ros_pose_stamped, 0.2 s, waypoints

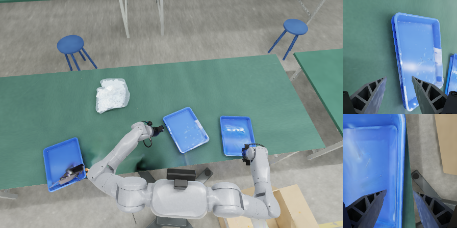R 354 -471 47, 23 1 -97, -97 -4 -23, 40. L 448 120 147, 36 -45 -82, 29 -78 56, 38. Camera -87 45 1406, 48 1 -88, 6 -100 2
right_pose: {position: {x: 0.3540, y: -0.4714, z: 0.0467}, orientation: {x: -0.718, y: 0.687, z: -0.081, w: 0.082}}
right_gripper: {position: 0.0396}
left_pose: {position: {x: 0.4481, y: 0.1204, z: 0.1472}, orientation: {x: 0.933, y: 0.197, z: 0.136, w: 0.269}}
left_gripper: {position: 0.0385}

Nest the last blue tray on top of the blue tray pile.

right_pose: {position: {x: 0.3577, y: -0.4692, z: 0.0318}, orientation: {x: -0.718, y: 0.686, z: -0.079, w: 0.084}}
left_pose: {position: {x: 0.4386, y: 0.1513, z: 0.1657}, orientation: {x: 0.939, y: 0.162, z: 0.171, w: 0.252}}
left_gripper: {position: 0.0393}
